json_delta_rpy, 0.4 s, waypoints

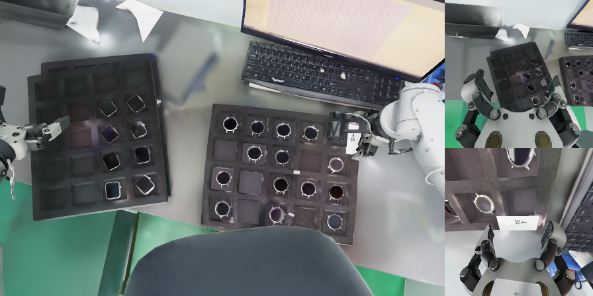R 421 -369 52, 5 17 -98, 97 -25 1, 105. L 454 348 313, 78 -22 -58, -24 -97 4, 121. Camera 191 4 994, 24 -2 -97, -7 -100 0

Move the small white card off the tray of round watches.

{"right": {"position": {"x": -1.1, "y": 1.8, "z": -2.7}, "rotation": {"roll": 0.0, "pitch": 0.2, "yaw": 0.0}, "grip": 0.53}}
